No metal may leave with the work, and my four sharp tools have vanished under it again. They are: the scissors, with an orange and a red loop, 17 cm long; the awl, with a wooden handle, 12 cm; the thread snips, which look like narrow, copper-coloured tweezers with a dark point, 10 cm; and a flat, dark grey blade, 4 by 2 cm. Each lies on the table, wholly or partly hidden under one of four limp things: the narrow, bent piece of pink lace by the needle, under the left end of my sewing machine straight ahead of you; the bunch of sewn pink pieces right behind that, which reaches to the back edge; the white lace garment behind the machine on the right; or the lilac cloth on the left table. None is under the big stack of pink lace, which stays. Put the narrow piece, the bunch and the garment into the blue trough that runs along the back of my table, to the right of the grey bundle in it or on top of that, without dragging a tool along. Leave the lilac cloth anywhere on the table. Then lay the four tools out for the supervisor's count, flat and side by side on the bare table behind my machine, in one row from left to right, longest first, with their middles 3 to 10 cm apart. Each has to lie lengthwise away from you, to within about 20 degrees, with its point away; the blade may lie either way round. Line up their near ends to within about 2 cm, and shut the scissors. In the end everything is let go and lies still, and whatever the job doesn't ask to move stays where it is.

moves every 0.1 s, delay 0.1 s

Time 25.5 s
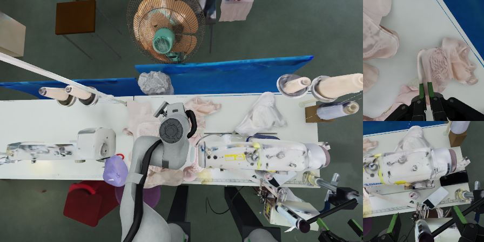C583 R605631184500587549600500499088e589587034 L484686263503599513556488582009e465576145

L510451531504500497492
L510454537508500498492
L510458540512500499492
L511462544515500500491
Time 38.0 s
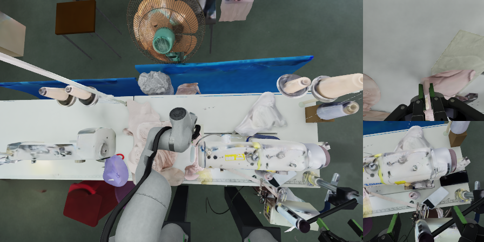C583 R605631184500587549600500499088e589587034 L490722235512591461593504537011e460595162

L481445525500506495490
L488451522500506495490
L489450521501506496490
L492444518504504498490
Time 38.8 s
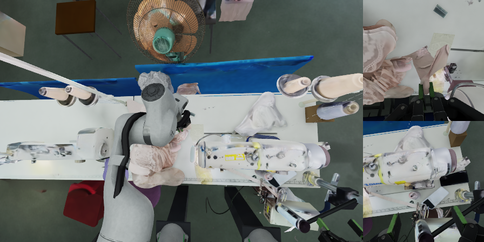C583 R605631184500587549600500499088e589587034 L480677252512595472597495524010e458586155

L499446514511501500490
L499455524513502501490
L498463533514503502490
L496481544517504502490
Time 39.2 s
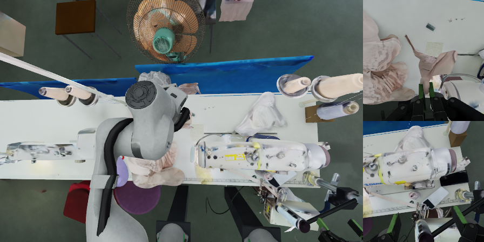C583 R605631184500587549600500499088e589587034 L480657260510599490598492520010e460579148

L496490550518504502490
L494498554518503502490
L494500556517503503490
L495500558517504503490
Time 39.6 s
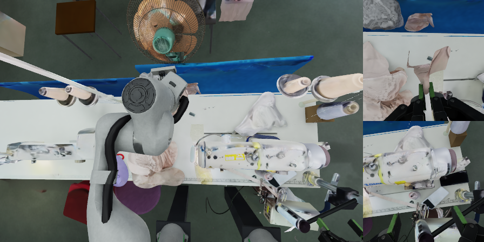C583 R605631184500587549600500499088e589587034 L477653281506599515599492513010e460582152

L494499558518504502490
L494501557518504502490
L493503555518504502490
L496511548518503502490
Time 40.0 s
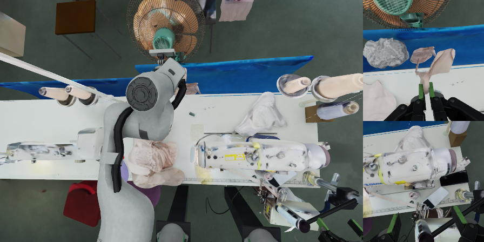C583 R605631184500587549600500499088e589587034 L474654305504592540600493505010e460591159

L496516542518503502490
L496528529510502502490
L496535522501501502490
L497539514
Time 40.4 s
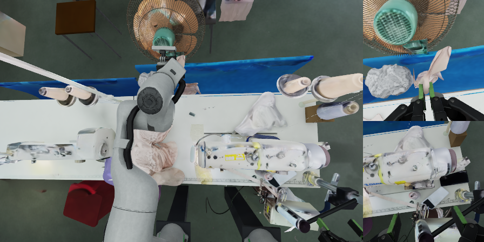C583 R605631184500587549600500499088e589587034 L472665320503583555600496500010e460601166

L499539509498500501490
L498542501
L497541501
L498542501499499501490
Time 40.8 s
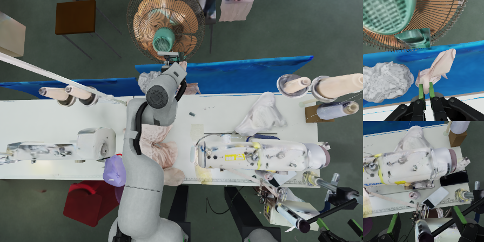C583 R605631184500587549600500499088e589587034 L472683322502585553600497500010e461613172

L498543500
L499541501499500501490
L498541502
L497542502499500501490
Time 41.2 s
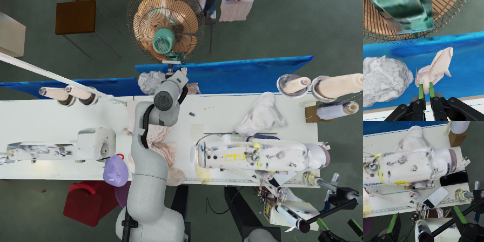C583 R605631184500587549600500499088e589587034 L472702322501586551600498500010e462622174

L499542502
L499541502498499501490
L498541502
L497536503
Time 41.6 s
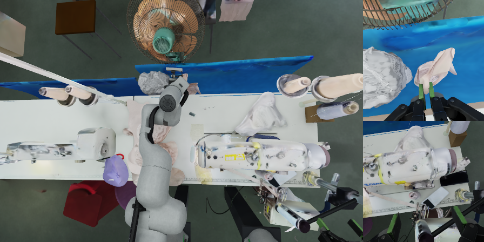C583 R605631184500587549600500499088e589587034 L471721322500587549600499500010e463635176

L499531503499500500490
L498519503
L499512502
L500503501
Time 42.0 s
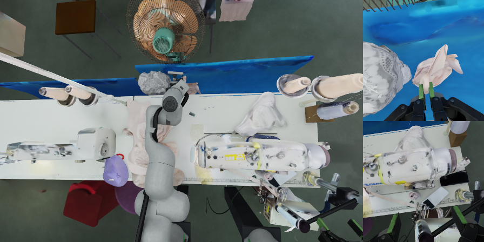C583 R605631184500587549600500499088e589587034 L471734322500588548600500500010e465650176

hold
L498496501
L498497501
L498497500
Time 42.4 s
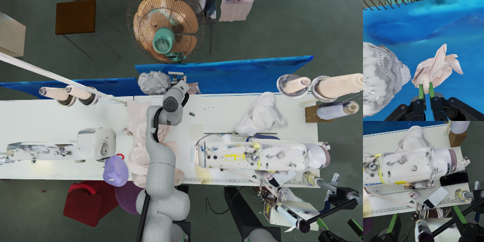C583 R605631184500587549600500499088e589587034 L471735322500588548600500500010e465652176

L499498500
hold
hold
hold
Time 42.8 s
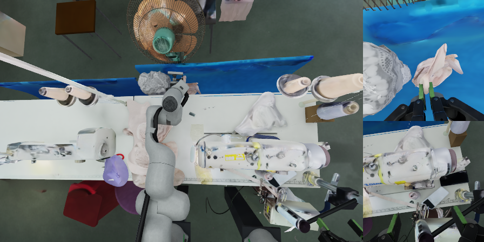C583 R605631184500587549600500499088e589587034 L471734322500588548600500501010e465652176

L500500501500500500535
L500500500500500500535
L500500500500500500534
L501500500500500500525
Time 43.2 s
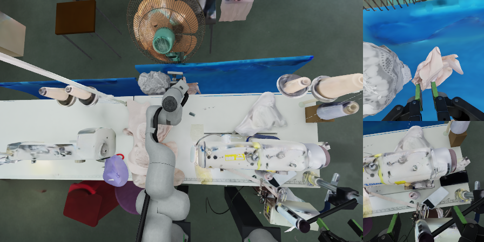C583 R605631184500587549600500499088e589587034 L471734322500588548600500501025e465653176

L500499500500500500515
L500500500500500500505
hold
hold
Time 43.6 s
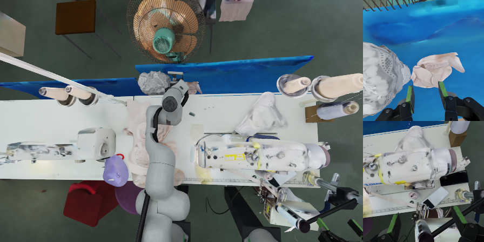C583 R605631184500587549600500499088e589587034 L471734322500588548600500501045e465652176

hold
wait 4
L500483496
L500477493
L498459485
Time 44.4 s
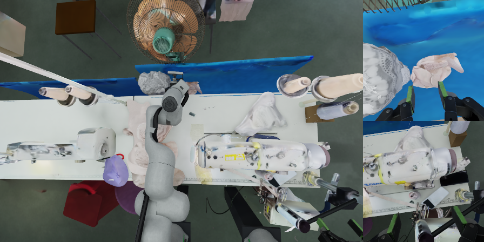C583 R605631184500587549600500499088e589587034 L471731322500588548600499500045e464646176

L486462472497499501500
L477466461496499501500
L469470455496498501500
L472471457497499500500
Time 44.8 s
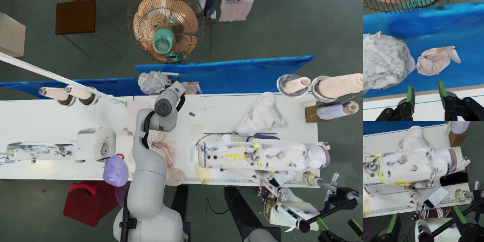C583 R605631184500587549600500499088e589587034 L465715310499590544600500502045e459617173

L475471457496499500500
L474469458495499500500
L472470457495499501500
L473473457496499500500
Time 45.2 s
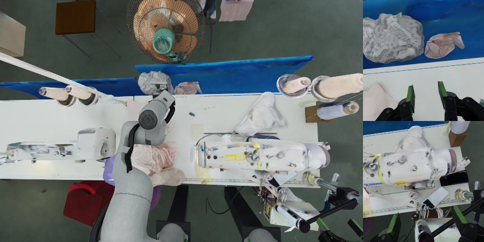C583 R605631184500587549600500499088e589587034 L454703293497592539600501504045e454596162

L471479456497499500500
L468482454
L467488454
L468492454
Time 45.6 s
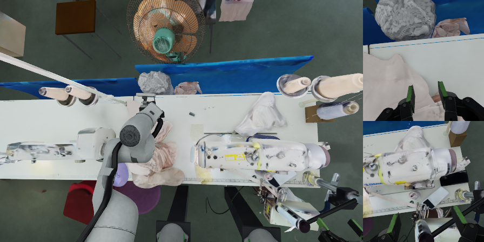C583 R605631184500587549600500499088e589587034 L442694275497594535600502505045e451581149

L467496454
L466497454
L466497454
L466497454
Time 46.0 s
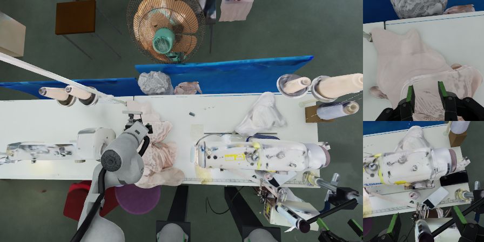C583 R605631184500587549600500499088e589587034 L428692256497594535600502505045e448572136

L467497455500500499500
L467497454
L467496455501501499495
L467496455501501499495
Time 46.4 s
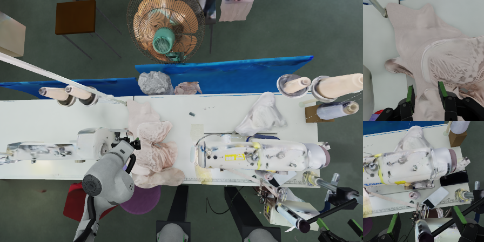C583 R605631184500587549600500499088e589587034 L414691236497594535600501504044e448567125

L467497455
L467497455
L465499456
L464502457
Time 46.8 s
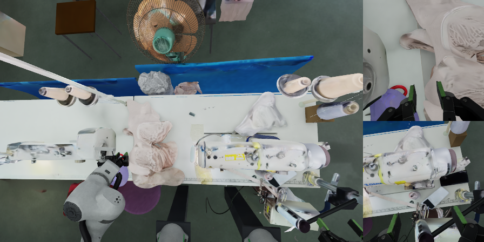C583 R605631184500587549600500499088e589587034 L400690217498594535600500504039e451563116

L462509460
L461514463502501499500
L460520468
L459525471503501500500
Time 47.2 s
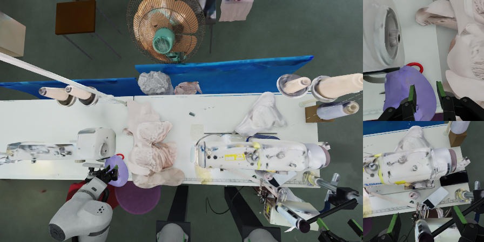C583 R605631184500587549600500499088e589587034 L385694200499593536600500503039e449563113

L458527475503502500500
L457528475503502500500
L457527475
L457527476502501500500
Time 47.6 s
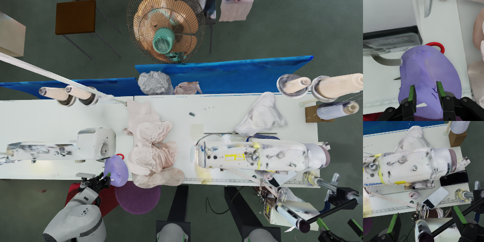C583 R605631184500587549600500499088e589587034 L369706188500592539600500501039e436567115

L463524479
L467521482503501500500
L478514488
L484510492
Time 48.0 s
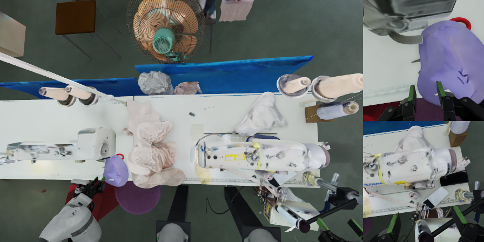C583 R605631184500587549600500499088e589587034 L355715178500591541600500500039e424573115

L493504497
L497501500
hold
hold
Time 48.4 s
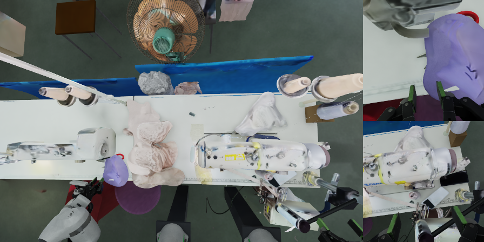C583 R605631184500587549600500499088e589587034 L352717177500591542600500500039e421574115

L499502501
L500505503
L500506503
L500506503
L500506503
L500505503
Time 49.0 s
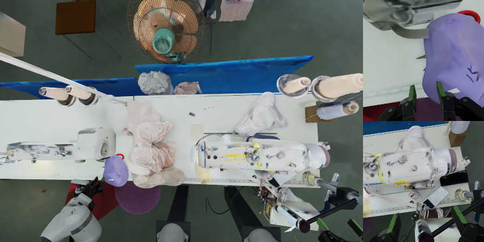C583 R605631184500587549600500499088e589587034 L353719178501591542600500500039e420575116

L499507503
L499507502
L499506502
L499506501
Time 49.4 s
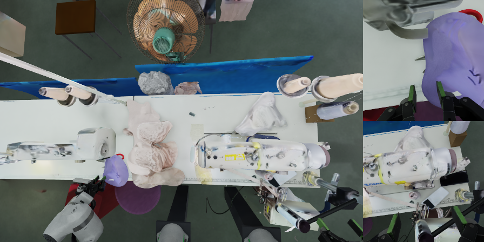C583 R605631184500587549600500499088e589587034 L353722179501591542600500500039e418577117

L498506501
L499507500
L498506500
L498504500
